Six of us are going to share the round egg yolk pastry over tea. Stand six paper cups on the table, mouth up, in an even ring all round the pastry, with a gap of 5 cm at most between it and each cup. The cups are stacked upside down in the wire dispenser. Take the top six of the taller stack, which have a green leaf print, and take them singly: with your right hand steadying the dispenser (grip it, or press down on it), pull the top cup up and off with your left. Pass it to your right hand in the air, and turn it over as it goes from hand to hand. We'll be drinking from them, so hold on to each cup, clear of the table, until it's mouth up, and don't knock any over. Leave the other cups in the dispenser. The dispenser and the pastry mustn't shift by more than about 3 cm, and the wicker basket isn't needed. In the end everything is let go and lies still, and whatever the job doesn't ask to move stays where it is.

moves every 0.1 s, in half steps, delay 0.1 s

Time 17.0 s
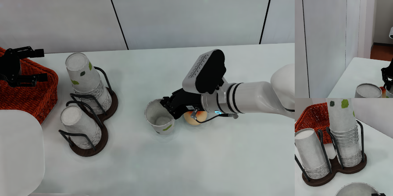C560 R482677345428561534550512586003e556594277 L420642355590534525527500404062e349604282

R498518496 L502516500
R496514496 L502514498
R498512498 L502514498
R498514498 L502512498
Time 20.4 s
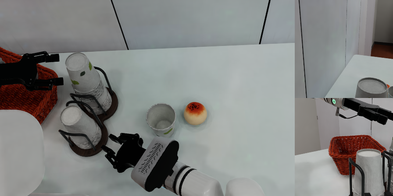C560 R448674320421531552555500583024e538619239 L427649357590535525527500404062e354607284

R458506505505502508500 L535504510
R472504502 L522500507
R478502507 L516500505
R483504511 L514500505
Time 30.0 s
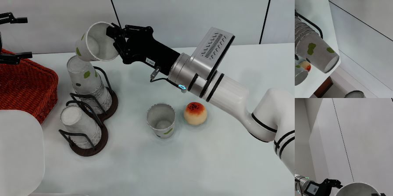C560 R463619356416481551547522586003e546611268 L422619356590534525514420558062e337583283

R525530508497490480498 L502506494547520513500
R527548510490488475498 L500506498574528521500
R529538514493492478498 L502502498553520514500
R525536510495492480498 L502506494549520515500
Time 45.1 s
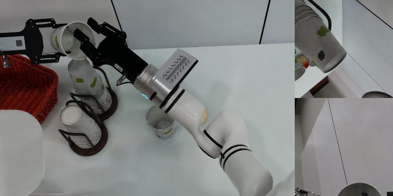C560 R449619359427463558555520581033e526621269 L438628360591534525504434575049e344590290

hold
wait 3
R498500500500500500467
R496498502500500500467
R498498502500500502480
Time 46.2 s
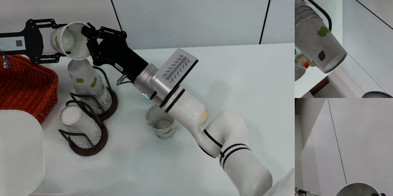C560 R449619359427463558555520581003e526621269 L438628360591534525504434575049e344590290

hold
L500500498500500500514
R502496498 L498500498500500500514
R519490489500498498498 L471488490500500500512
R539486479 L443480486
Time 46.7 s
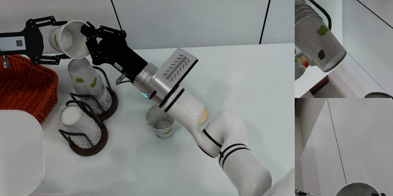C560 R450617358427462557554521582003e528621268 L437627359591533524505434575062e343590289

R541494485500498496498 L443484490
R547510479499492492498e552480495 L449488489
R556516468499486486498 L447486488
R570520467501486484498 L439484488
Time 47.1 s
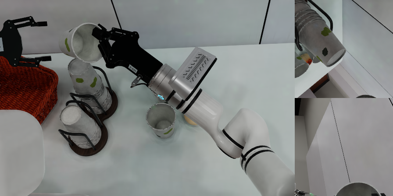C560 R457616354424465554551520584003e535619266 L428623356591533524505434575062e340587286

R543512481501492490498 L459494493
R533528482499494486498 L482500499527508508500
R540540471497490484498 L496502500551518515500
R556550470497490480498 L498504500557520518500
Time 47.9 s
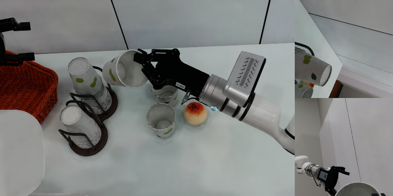C560 R475627345413481546544513589003e548610266 L422621355591534525525409532062e339588282

R537534480495498484498 L498504498535514512500
R539534479493500482498 L498504500539514511500
R544544471490500477498 L498504500557520516500
R554552472488502473498 L498504500559522516500
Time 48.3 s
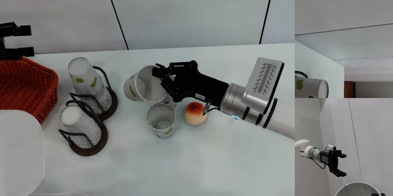C560 R483634340411494545544512589003e554605262 L422621355591534525536407494062e340590282

R550556475486504471498 L498504498563524518500
R550560473486504469498 L498504500572526521500
R541548479488504475498 L498504498555520516500
R537552482486506475498 L500506496561524518500
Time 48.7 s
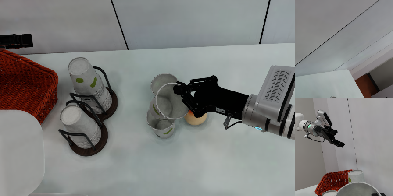C560 R492644335413515546548512587003e561598256 L422621355591534525542428446062e341593282

R535562480482508471498e520470469 L498506498580530523500
R529550484486506477498e512480475 L498504500551520515500
R525548488486508477498 L496530500529510508500
R525560488482510473498 L494554500531510510500
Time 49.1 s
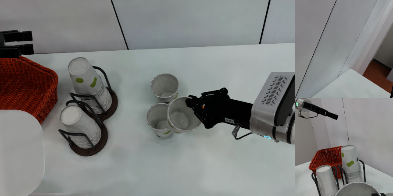C560 R497654333419533548554512583003e565593252 L422622355591534525537463415062e343597282

R525564486482510471498 L496572496529510508500
R522556493482508473498 L494576498524510506500
R514544495484506477498 L496568498518508505500
R512544501491504483498 L500558498518508505500
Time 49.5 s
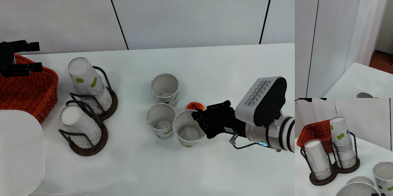C560 R500667330431555547562514577003e567587252 L420637355591534525531486406062e348602282

R510548499495504488498 L500550498518508505500
R506548498495504492498 L498546498514506505500
R502540498496502494498 L500536500512504505500
R502524500 L500522500506502504500
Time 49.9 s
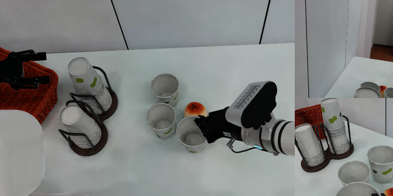C560 R501675330435561546565513575003e567588255 L420646355591534525527500404062e351605283

R502518500 L498516500
R502520498 L498516500
R502520498 L498516498
R502518498 L500514498
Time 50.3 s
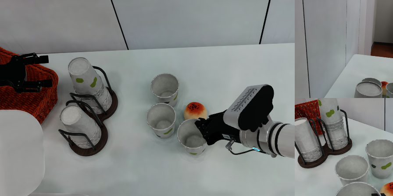C560 R501678330435561546565513575003e566590255 L420648355591534525527500404062e352606284

R502516498 L500514498
R500514498 L500514498
R502514498 L498514498
R502514498 L498512498
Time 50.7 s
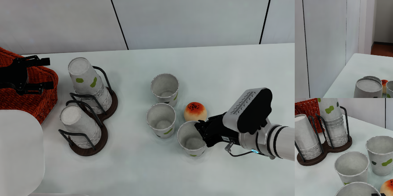C560 R501681330435561546565513575003e565593256 L420651355591534525527500404062e353606284

R502510498 L500508500
R502504496
R504502498
R504502498
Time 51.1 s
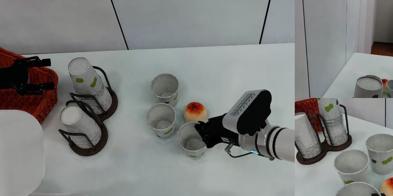C560 R501682330435561546565513575003e564594256 L420651355591534525527500404062e354607285

R504502498 L498502498
R504502498
R504502498
R504502498
R504502498
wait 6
R500500500500500500523
R500498500500500500523
R508472493502500500517
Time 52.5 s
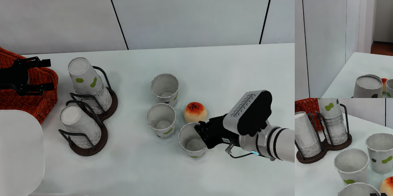C560 R501682330435561546565512575014e565593255 L420651355590535525527500404062e354607285

R513448489
R493446484506498504500
R467454482511498507500
R456468479509498509500
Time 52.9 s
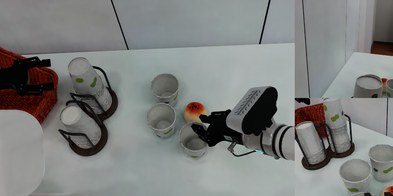C560 R500673328434558547564510576024e567589252 L420651355590535525527500404062e354607285

R451488485509498507500
R437502488509498507500
R421504487509498509500
R451504491504500506500
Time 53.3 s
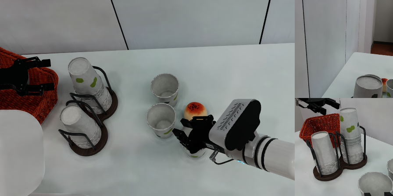C560 R487671325430550550561508579024e564594246 L420651355590535525527500404062e354607285

R451504491504500506500
R441506492509498507500
R419502485511496511500
R451502491505500508500
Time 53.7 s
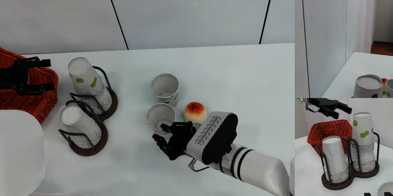C560 R476672322427544551560506580024e559601244 L420651355590535525527500404062e354607285

R451502493504500506500
R441506492508498505500
R421504485509498509500
R451502491505500508500
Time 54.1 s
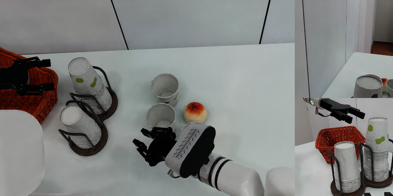C560 R465672321425539553559503581024e552609241 L420651355590535525527500404062e354607285

R449502493505498508500 L514506503
R441506494509498507500 L526510506
R421500487511498509500 L537512510
R449498493505500508500 L527504508
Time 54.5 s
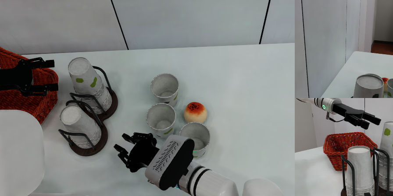C560 R454673319422533554557501582024e544615239 L423653356590535525527500404062e355608285

R452504505503500508500 L533504510
R449512513506498506500 L541506511
R441504514507498508500 L547506509
R451500513504498506500 L537504510
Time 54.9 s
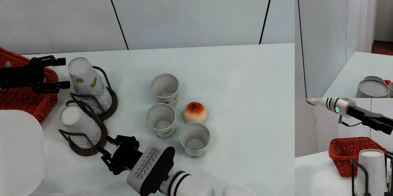C560 R446675320421529554557500582024e536620239 L429654357590535525527500404062e358609287

R468500508 L524502506
R477500510 L520500507
R481504513 L518500505
R481504513 L518498505
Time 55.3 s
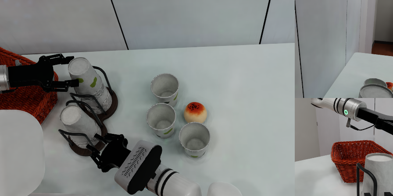C560 R440676322420527554556500583024e531623241 L433655359590535525527500404062e360610288

R485504511 L514500505
R487504509 L514500503
R487502509 L512500503
R487502509 L512498503
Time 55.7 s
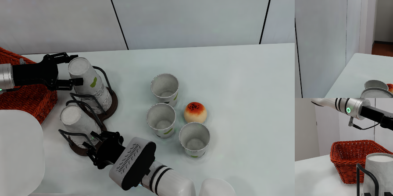C560 R437677324420527554556500583024e528624243 L436655359590535525527500404062e361610288

R489502509 L512498503
R490502505 L512498503
R494500502 L508500501
L504498502
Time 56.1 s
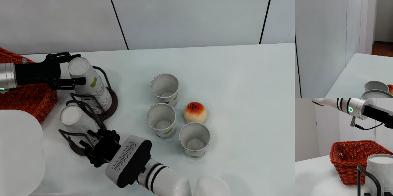C560 R435677325420526554556500583024e527624244 L437655360590535525527500404062e362610288

hold
hold
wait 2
R498500502500500502476 L504500502500500498460
R498500502500500500476 L504500502500500498460
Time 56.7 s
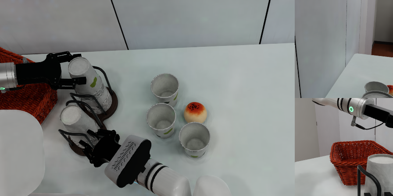C560 R435677325420526554556500583019e527624245 L437655360590535525526500404056e362610289

R496498500500500500487 L504498500500500500460
R498498500502500500495 L502498500500500500460
R498498498502500502495 L500500500500500500460
R498498498500500502495
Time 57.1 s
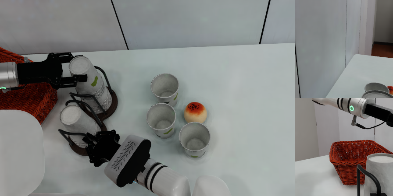C560 R435677325420526554556500583006e526625245 L438655360591534525526500404050e362610289

hold
hold
hold
L500480500
L500462500
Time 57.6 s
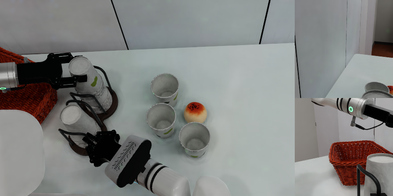C560 R435677326420526555557500582006e526625244 L438655360591535525527499404050e361610289

L498434500
L494418500
L494406502
L492404503
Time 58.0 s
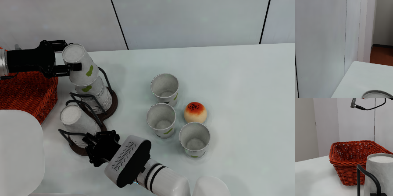C560 R435677325420526555557500582006e526625244 L439638359591534524526499404050e356607287

L494442502
L494482502
L498504500
hold
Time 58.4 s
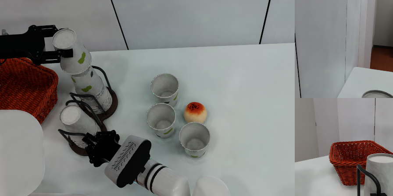C560 R435677325420526554557500582006e526625244 L438630360591534525526500404050e352603287

hold
R502498500500500500528 L498500500476490494490
R502498500500500500528 L498500500449480485490
R525492486500500502521 L498498500431474481490
R550490473500502502505 L498500500420470477490
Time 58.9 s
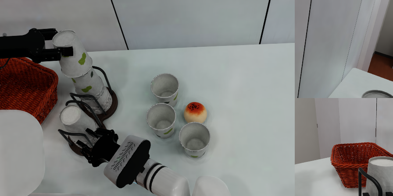C560 R435675325419524554556500583030e527624244 L438631360591534525535473410050e352603287

R561474486503504508500 L498500504429472481490
R556458504503504516500 L498498502439476484490
R549450515505504518500 L498498502447478486490
R536452522505502518500 L500496502449480485490
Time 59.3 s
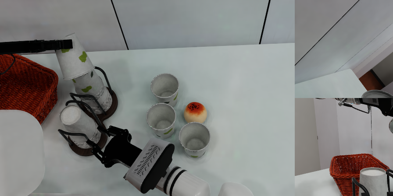C560 R444667323418515555556503583033e532622240 L438631360591534525542429444050e350601288

R528452534503504518500 L500498500447480486490
R523446541503504518500 L498498502447480486490
R514468527503502510500 L498498502467488490490
R516468527503502510500 L500498502467486490490
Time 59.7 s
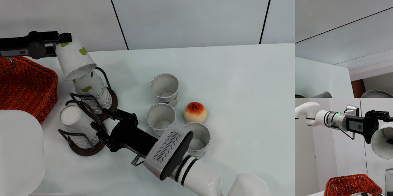C560 R449656328418503557557507582033e534622242 L438631360591534525539410480050e349599288

R520456535503502514500 L500498502451482487490
R523444545505504518500 L500498500447480486490
R514468529503502510500 L498496502469486492490
R514466527503502512500 L500496500467488490490
